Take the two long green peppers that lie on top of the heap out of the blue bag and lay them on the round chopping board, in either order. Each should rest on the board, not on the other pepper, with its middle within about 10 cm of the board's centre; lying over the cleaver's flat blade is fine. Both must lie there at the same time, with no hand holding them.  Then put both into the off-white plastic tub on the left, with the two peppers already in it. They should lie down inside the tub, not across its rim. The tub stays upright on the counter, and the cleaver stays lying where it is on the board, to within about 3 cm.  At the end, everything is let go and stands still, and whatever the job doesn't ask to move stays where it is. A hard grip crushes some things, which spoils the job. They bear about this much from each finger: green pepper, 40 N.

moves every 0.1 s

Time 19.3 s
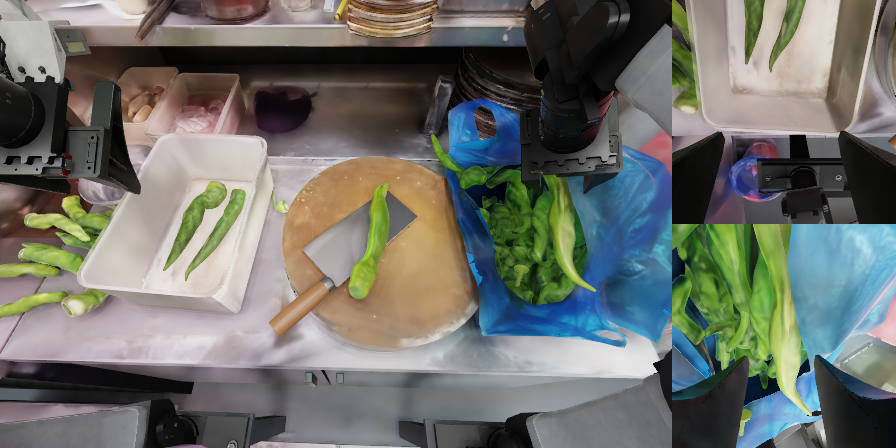C558 R581585319554581525584454471049 L426568309503590543600499497087

R501502501
R500502501
R500502501
R500502501
R500502501
hold
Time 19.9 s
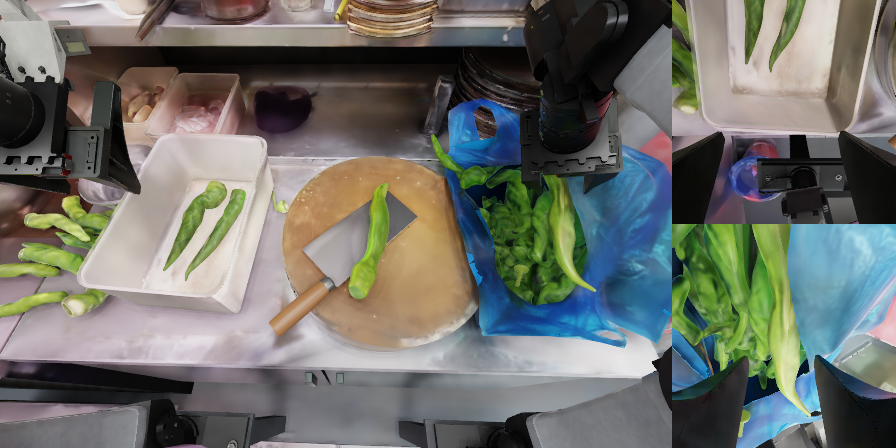C558 R581586319554581524583453471049 L426568309503590543600499497087

hold
hold
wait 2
R505507501
R510514502
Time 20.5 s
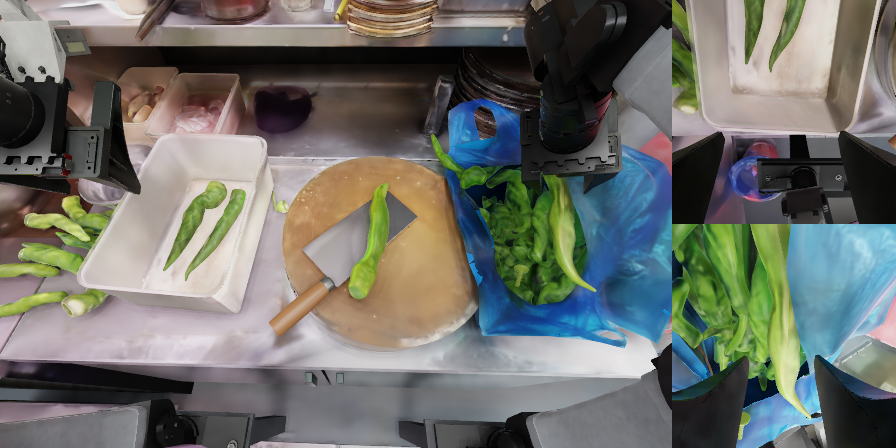C558 R583587319554580525583453470049 L426568309503590543600499497087

R516526502500499500500
R519532500499497500500
R517528499499496500500
R513520498499496501500
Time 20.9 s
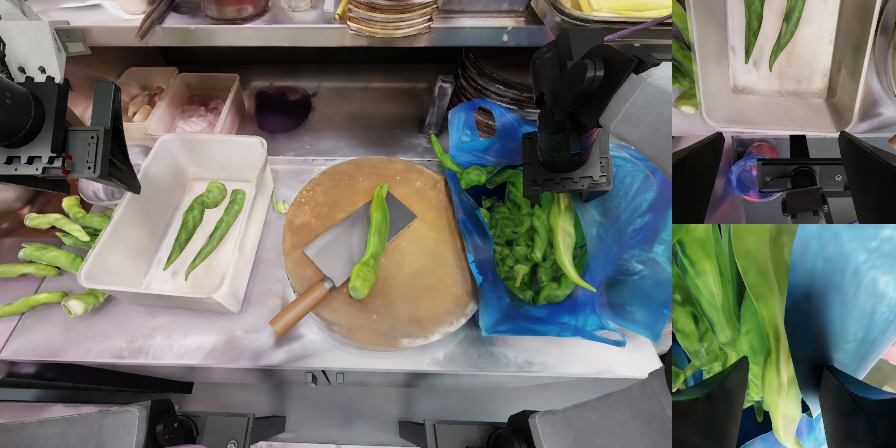C558 R590598321556580523582451470049 L426568309503590543600499497087

R508513500501497502500
R506511501501497502500
R504508499
R502507496
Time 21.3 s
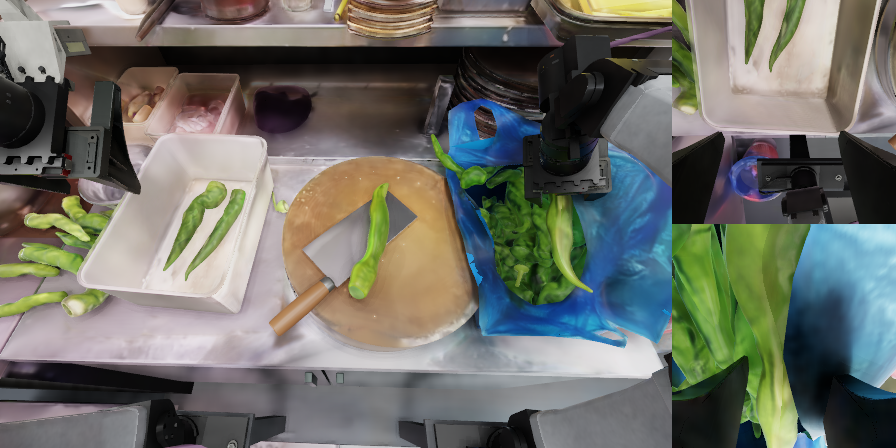C558 R592600323555580526583452471049 L426568309503590543600499497087

R501505494
R500505494
R500505494
R500505494
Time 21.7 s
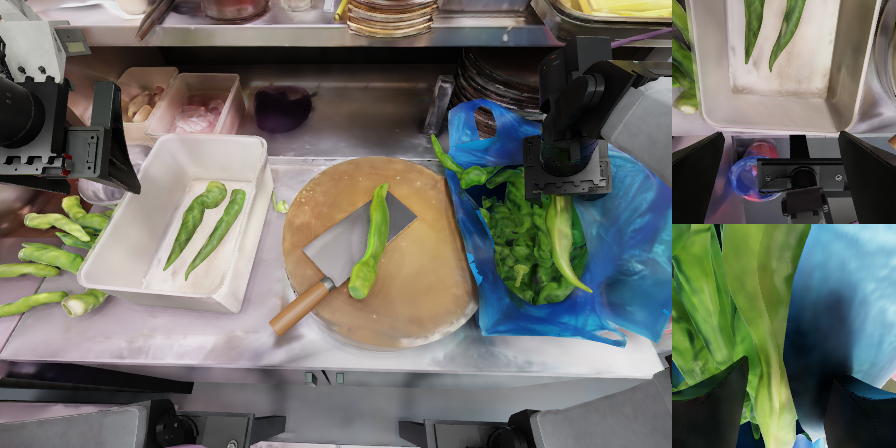C558 R592601323554580527583453472049 L426568309503590543600499497087

R500504495
R500504495
R500504495
R499503495
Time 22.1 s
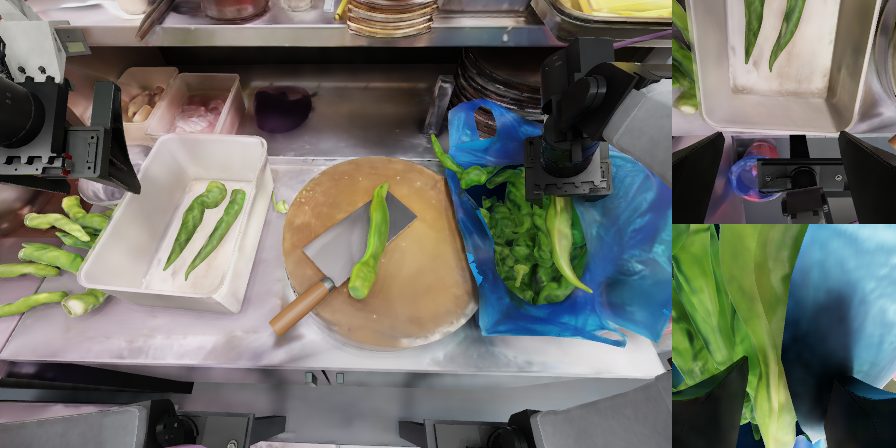C558 R592601323554580527584453471049 L426568309503590543600499497087

R499503495
R499503496
R500504496498500500460
R500504496498500500460
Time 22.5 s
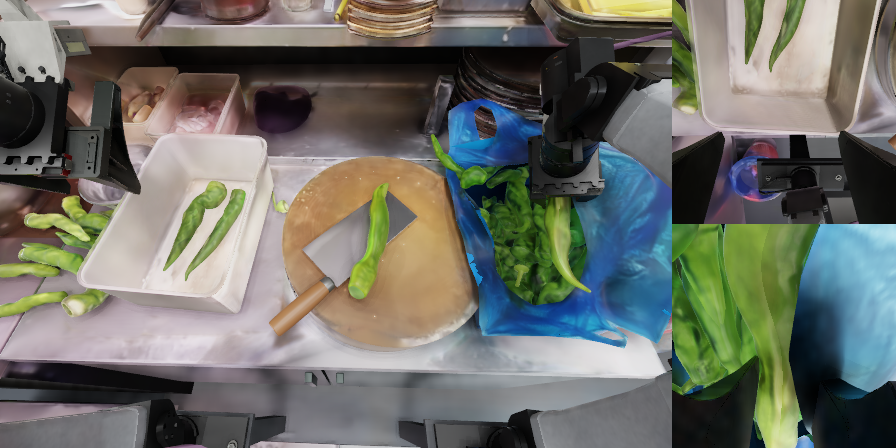C558 R591601323552581528585455472030 L426568309503590543600499497087

R503503495498501498467
R505503495497501498474
R505503495497501498474
R505503495497501498474
R505503495497501497490
R505503495497501497490
R505503495497501497490
R505503495497501497490
R505503495497501497490
R505502494497501497490
R498495491497501497490
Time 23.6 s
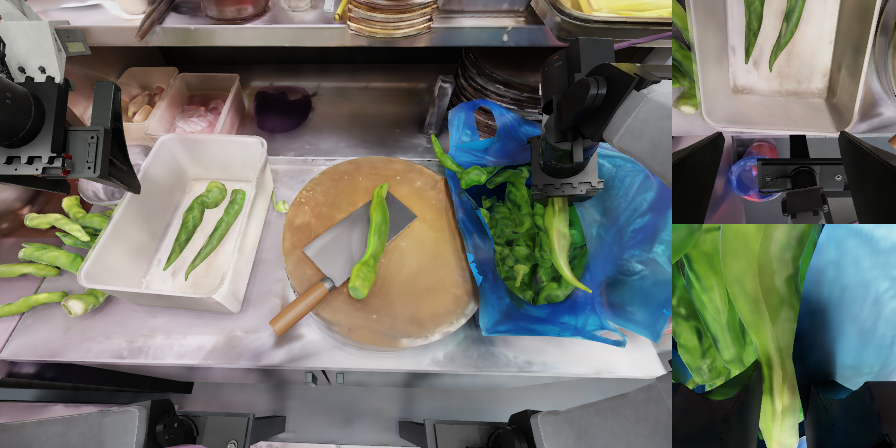C558 R591601323551581528585456472025 L426568309503590543600499497087

R491487487497501497490
R481477485498501498490
R473469485
R460461493507502503490
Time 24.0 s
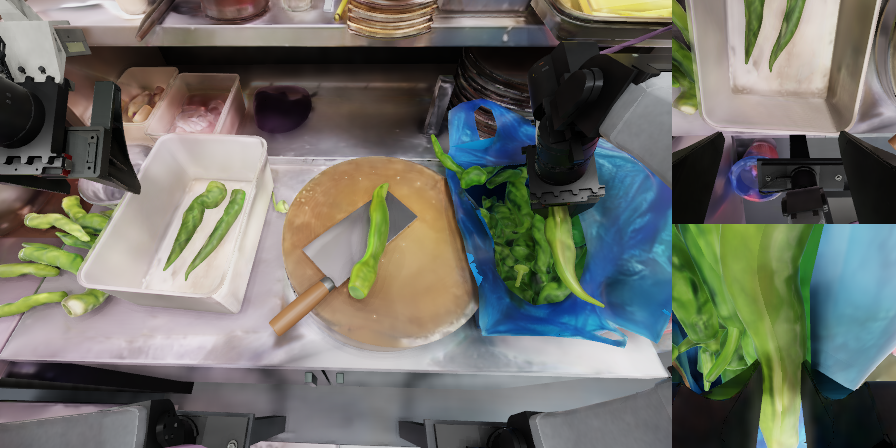C558 R586599315551584518585453478025 L426568309503590543600499497087

R448453498513502509490
R435458505519502514490
R425469506521502518490
R418486505518503520490
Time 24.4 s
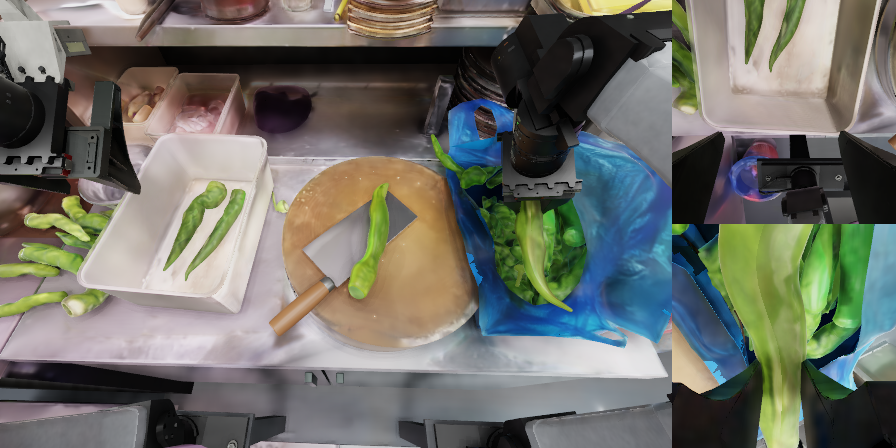C558 R570592313544586524589462476025 L426568309503590543600499497087

R417497504515503521490
R418506503514504522490
R421513501513504523490
R435525498510504519490
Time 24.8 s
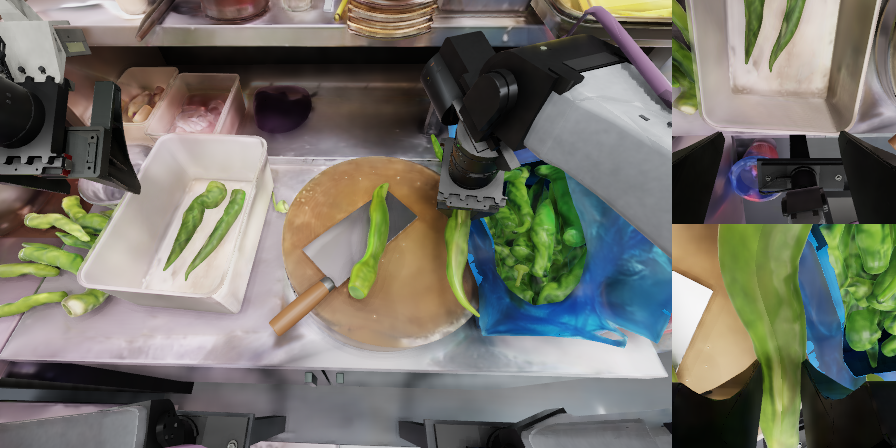C558 R544598315526590535595484472025 L426568309503590543600499497087

R448534498507503515490
R465532497505503511490
R476527498504502508490
R483517499504502506490
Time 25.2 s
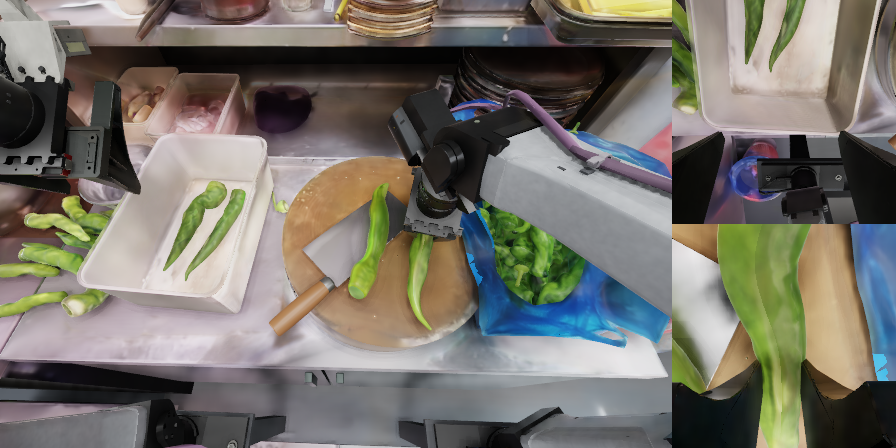C558 R536610314519591537595492470025 L426568309503590543600499497087

R486511500504501505490
R486502501504500504490
R488497501504499503490
R489494500503499503490
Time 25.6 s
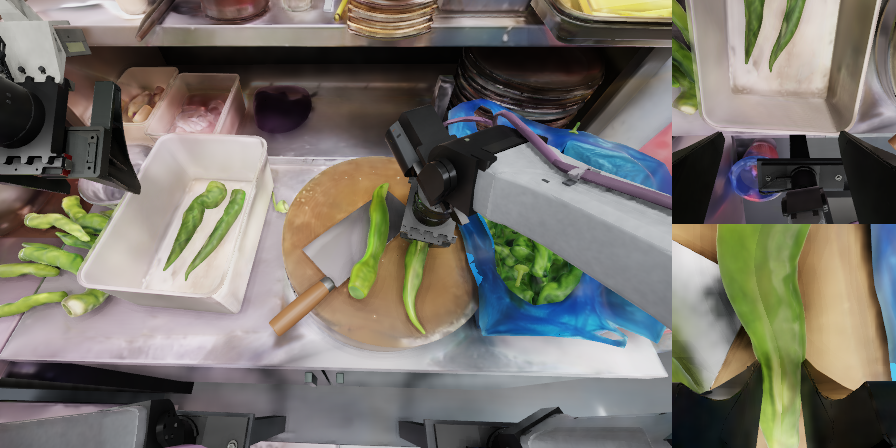C558 R535615314518591537595494469025 L426568309503590543600499497087

R489493501503500503490
R489493501503500503490
R489493501504500503490
R491493502503499503490
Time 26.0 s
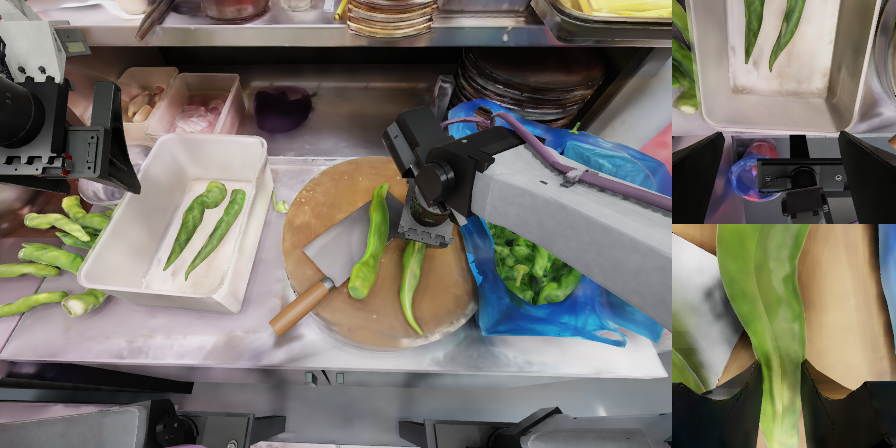C558 R533615314517591538595495469025 L426568309503590543600499497087

R494493502503499502490
R497494502
R497495502
R498497502
